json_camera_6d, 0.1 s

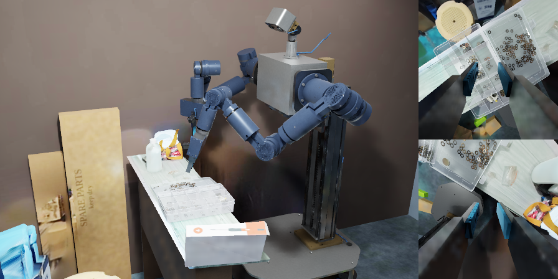R -55 -19 1974, -1 94 34, -80 -21 56, 27. L -77 111 1732, -31 87 38, 18 -34 92, 30. Camera 860, 0 -94 -34
{"right": {"position": [-0.055, -0.019, 1.974], "rotation": [-0.600, 0.269, -0.754, -0.800, -0.210, 0.561], "gripper": 0.027}, "left": {"position": [-0.077, 0.111, 1.732], "rotation": [-0.934, -0.354, 0.055, 0.182, -0.337, 0.924], "gripper": 0.030}}

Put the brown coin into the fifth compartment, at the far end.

{"right": {"position": [-0.055, -0.018, 1.974], "rotation": [-0.599, 0.269, -0.754, -0.800, -0.211, 0.561], "gripper": 0.027}, "left": {"position": [-0.058, 0.123, 1.805], "rotation": [-0.899, -0.326, 0.291, 0.385, -0.272, 0.882], "gripper": 0.030}}
